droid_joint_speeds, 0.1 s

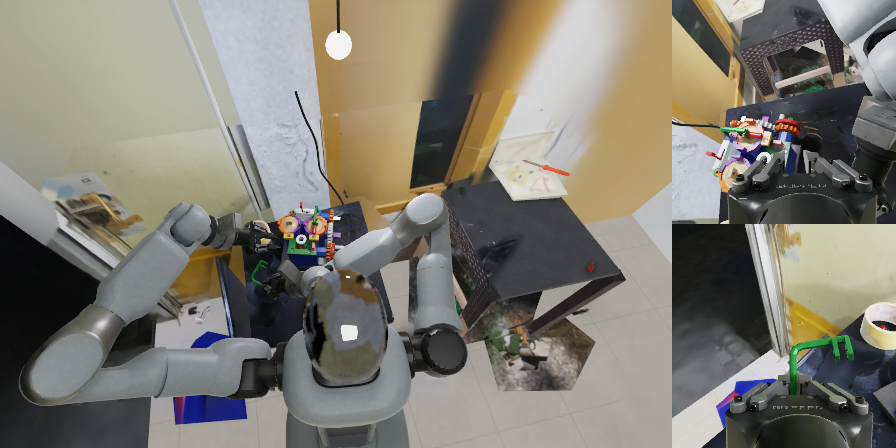R joints -150 -84 103 120 124 -6 48, 318 248 145, 35 66 -66, 84 -54 -10, 10. L joints 57 44 -28 -120 -81 7 53, 363 164 336, 25 -58 -77, -96 -8 -25, 23. Camera -173 16 1247, 54 -3 -84, -8 -100 -2

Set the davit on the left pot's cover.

[-0.02, 0.13, -0.22, 0.05, -0.68, -0.10, 0.15, 1.00, 0.00, 0.00, 0.00, 0.00, 0.00, 0.00, 0.00, 0.79]
